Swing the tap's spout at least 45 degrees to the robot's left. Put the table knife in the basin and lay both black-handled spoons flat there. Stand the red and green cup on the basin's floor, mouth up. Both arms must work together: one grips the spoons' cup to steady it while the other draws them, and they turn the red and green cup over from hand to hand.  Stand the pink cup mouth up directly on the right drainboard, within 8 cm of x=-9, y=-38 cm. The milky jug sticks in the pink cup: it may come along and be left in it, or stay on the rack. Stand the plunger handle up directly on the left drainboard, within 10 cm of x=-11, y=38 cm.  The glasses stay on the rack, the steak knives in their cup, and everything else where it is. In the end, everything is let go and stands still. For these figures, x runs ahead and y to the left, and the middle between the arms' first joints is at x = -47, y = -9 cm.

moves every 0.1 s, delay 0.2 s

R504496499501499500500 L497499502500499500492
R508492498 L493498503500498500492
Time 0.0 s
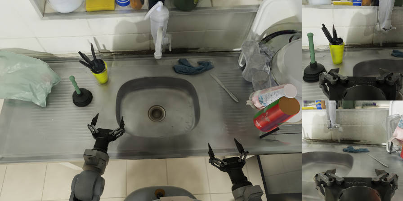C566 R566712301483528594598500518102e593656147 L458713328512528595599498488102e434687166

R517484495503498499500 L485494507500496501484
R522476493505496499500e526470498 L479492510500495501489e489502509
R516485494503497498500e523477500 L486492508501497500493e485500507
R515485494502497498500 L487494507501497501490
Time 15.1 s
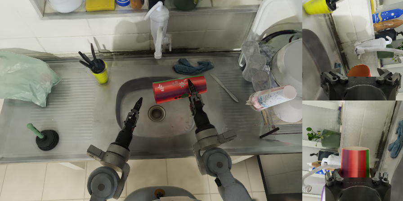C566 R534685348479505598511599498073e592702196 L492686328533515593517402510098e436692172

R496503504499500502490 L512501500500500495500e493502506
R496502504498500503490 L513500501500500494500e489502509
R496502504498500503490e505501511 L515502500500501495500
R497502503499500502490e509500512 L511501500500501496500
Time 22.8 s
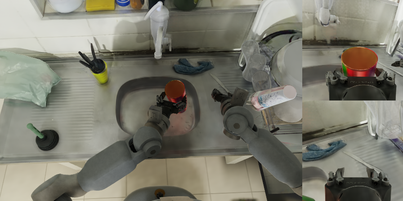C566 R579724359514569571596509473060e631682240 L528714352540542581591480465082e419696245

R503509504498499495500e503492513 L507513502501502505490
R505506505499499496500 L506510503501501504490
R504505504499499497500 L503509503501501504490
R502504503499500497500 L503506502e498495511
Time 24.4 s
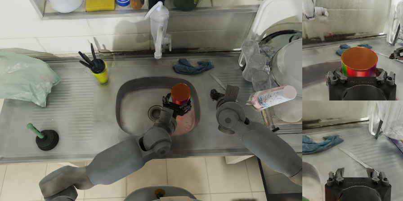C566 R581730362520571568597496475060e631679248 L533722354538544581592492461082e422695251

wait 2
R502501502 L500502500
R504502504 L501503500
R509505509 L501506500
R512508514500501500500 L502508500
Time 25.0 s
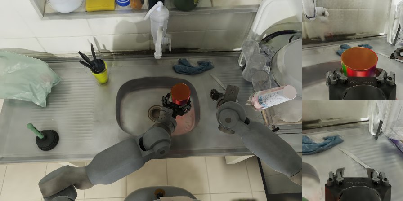C566 R581730363520571568597496475060e631679248 L533723354538544581592492461082e422695252

R516510517 L502511500
R516512518500502500500e502494510 L503512499
R513512515e502494509 L503511499
R511512511 L503510499
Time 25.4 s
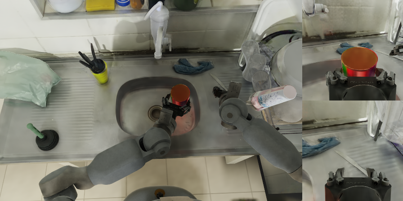C566 R586734369521571568596497474060e631678250 L533726354538544581592492461082e423695251

R506511506 L502508499
R503511503 L502506499
R499508501 L503504499
R499506499 L502503499
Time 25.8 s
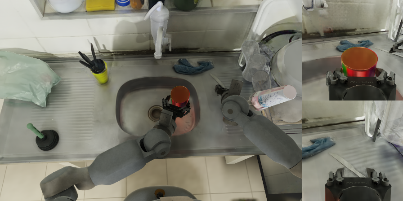C566 R589738372521570568596496473060e631677252 L533729354538544581592492461082e423695251

R498503499500500500492 L502502499500500501514
R499503499500500500492 L502501499500500501506
R499502499500500500484
R499502499500500500484
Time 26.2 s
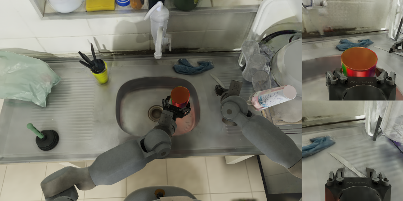C566 R589739373522570568596496473052e631677252 L534730354538544581592493461089e423696251

R499502498499500500485
R498502498499500500492
hold
hold
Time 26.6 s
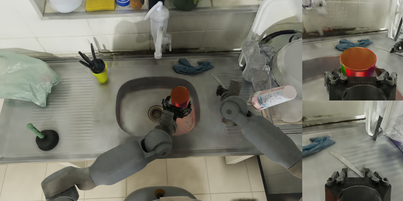C566 R589739372522570568596496473036e631677252 L534730354538544581592493461087e424696251

hold
hold
R500501500500500500492 L499500499500500500514
R500501500500500500492 L499499499500500500514
R500501500500500500484e503495503 L499499498500500500510
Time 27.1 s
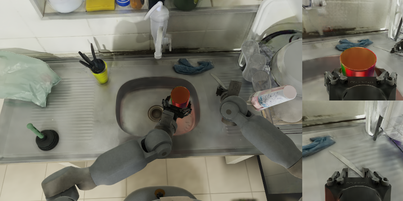C566 R589739372522570568596496473034e631677252 L534730354538544581592493461090e424696251

R500501499500500500488e504494503 L498500498
R501501499500500500485 L497496496
R500502498500500500489 L496492495
R500502498499500500487 L495481490
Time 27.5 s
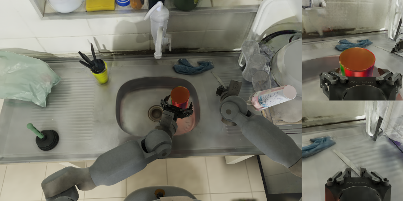C566 R589738373522570568596496473020e631676253 L534729353538544581592493461101e423696251

R499502499499500501489 L492474487
R499502499499500501490 L491467484
R500502499500500500490 L490466483
R500502499500500500493 L492473487e486491502
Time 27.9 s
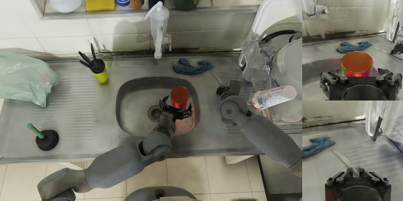C566 R589739373522570568596496473008e631676253 L531721348537545581592493461101e420694250

L488476489e482488503
L484477490
L484477491
L486482493
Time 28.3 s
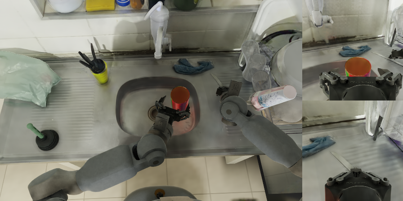C566 R589739373522570568596496473000e632676253 L526711343538545581592493461101e414691249

L486488495e482486502
Re502495503 L488492496e483485504
Re503495503 L490492498
L493494497
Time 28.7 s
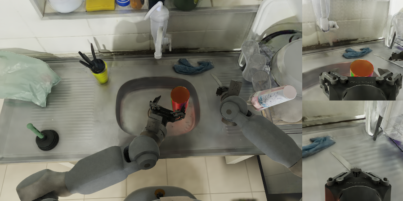C566 R589739373522570568596497473000e632676253 L521706341538545581592493461101e408687248

L494495499
L494496499e491490504
L494496499e489488505
L493495499
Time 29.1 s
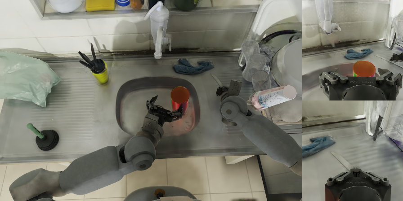C566 R589739373522570568596496473000e632675253 L519704340538545581592493461101e405684249

L495496498
L497498499
hold
hold
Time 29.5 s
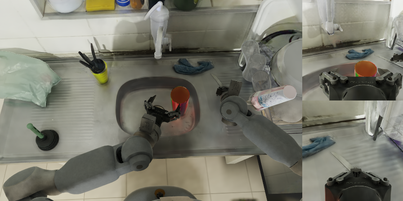C566 R589739373522570568596496473000e632675253 L517703340538544581592493461101e403682250

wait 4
R500498499500500500514
R500497499500500500510
R500494498500500500525
R499492497500500500518
R499492496501502500530
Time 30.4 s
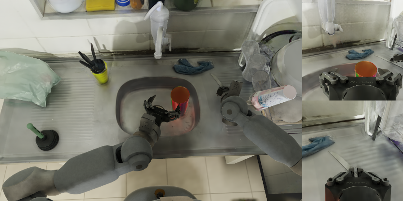C566 R590739372522571567596496473014e633674253 L517703340538544581592493461101e402682250

R501492496502503501521
R500493496502503501523
R502493496502504500513
R501496498502503501508
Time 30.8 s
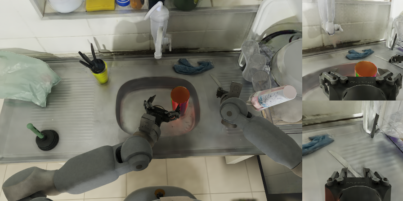C566 R590738368524571566595496470045e633675252 L517703340538544581592493461101e402682250

R499497501
R501499503
R501501503
R502502503
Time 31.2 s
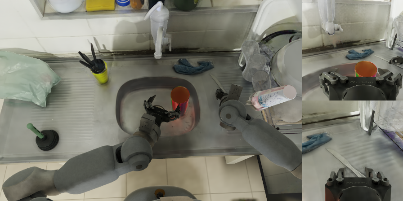C566 R589739367524571566595498468053e633675251 L517703340538544581592493461101e402682250

R502503502
R502504501
R501504500499501499492
R501504499499501499492
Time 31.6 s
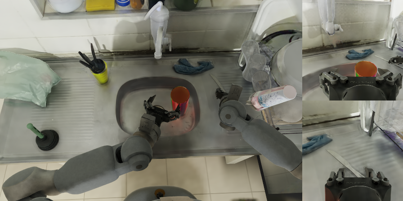C566 R590739368524570567595498468053e633676251 L517703340538544581592493461101e402682250

R502504498499501500484
R504504498499500500486
R504504498499500499489
R506504497499501499495
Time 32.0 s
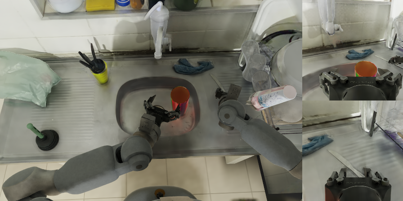C566 R588739369524570567595499467038e632676252 L517703340538544581592493461101e402682250

R505504497
R505504497
R505504497
R505504497
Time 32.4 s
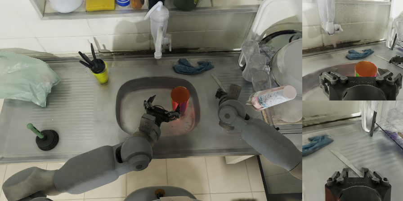C566 R589739369524570567595499467034e632676251 L517703340538544581592493461101e402682250

R505504497499501499492
R505504497499501499492
R505504497499501499491
R504504498499500499494
R504504498499500499495
R503504498499500499495
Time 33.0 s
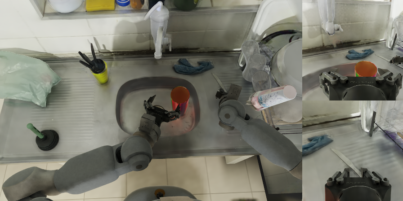C566 R589739368525570567594498467028e632676251 L517703340538544581592493461101e402682250

R503504498499501499490
R503504498
R502504498499500500490
R502504498499500500492
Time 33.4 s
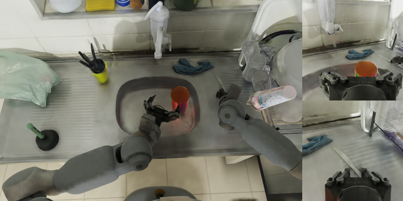C566 R589739368525570567594498467024e632676251 L517703340538544581592493461101e402682250

R502504498499500500493
R502504497499501500493
R502504497
R502504497
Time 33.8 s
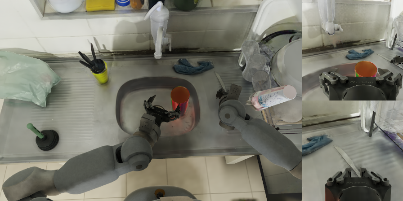C566 R590739369525570567594498467023e632676251 L517703340538544581592493461101e402682250

R501504498
R501504498
R501504498
R501504498
R501504498
R501504498
R501504498
R501504498
R501504498
R501504498
R501504498
R501504498
R501504498
R501504498
R501504498
R501504498
R501504498499500500514
R501504498499500500505
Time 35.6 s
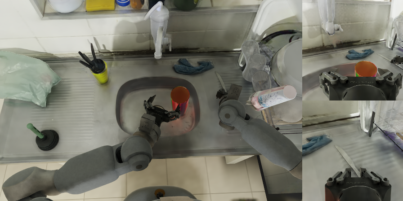C566 R590739368525570567594498467023e632676251 L517703340538544581592493461101e402682250

R501504498
R500505498
R500504498
R500504497
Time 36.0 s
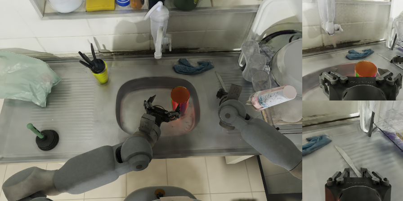C566 R590739369525570567594498467028e632676251 L517703340538544581592493461101e402682250

R500504497
R498504497
R497504496499498500500
R491503495499495500500
R486503494499492500500
R482503493500489500500
R482503492500488500500
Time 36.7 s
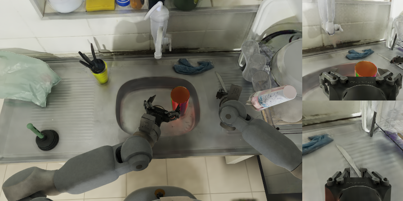C566 R588739368522570568596498472027e634675251 L517703340538544581592493461101e402682250

R489503493499492500500
R490503494499493501500
R489503495499492501500
R489503494499493500500
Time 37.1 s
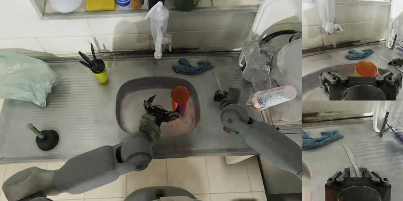C566 R583739367513570570599498484027e636672249 L517703340538544581592493461101e402682250

R490503495499494500500
R490504495499494500500
R491504495499494500500
R490504494499494500500
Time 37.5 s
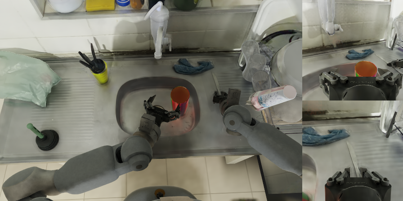C566 R580739366507570571600498492027e638670248 L517703340538544581592493461101e402682250

R492505495499496500500
R494506495499497500500
R495506496499498500492
R497505496499499500492
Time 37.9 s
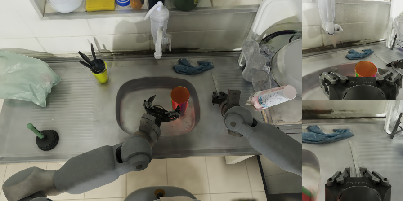C566 R578739365503570572600498497027e638669248 L517703340538544581592493461101e402682250

R497505495499499500485
R497505495499499500487
R496505496499499500488
R496505496499499500491
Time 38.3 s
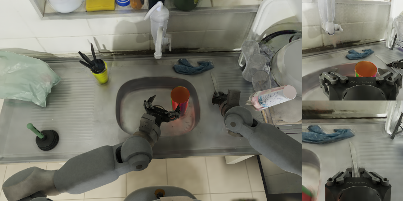C566 R578739365503569572600498497013e639669248 L517703340538544581592493461101e402682250

R496505496499499500495
R496505496499499501495
R496505496499499501495
R497505496
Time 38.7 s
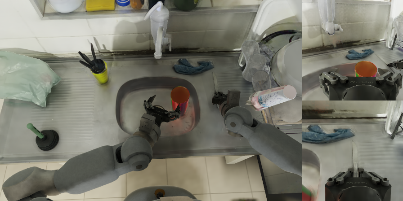C566 R578739365503569572600498497012e639669248 L517703340538544581592493461101e402682250

R498505496
R498505496
R498505496
R498505496
R498505496
R498505496
R498505496
R498505496
R498505496
R498505496
R498505496
R497503496
R497501496
R494494495
R492488495
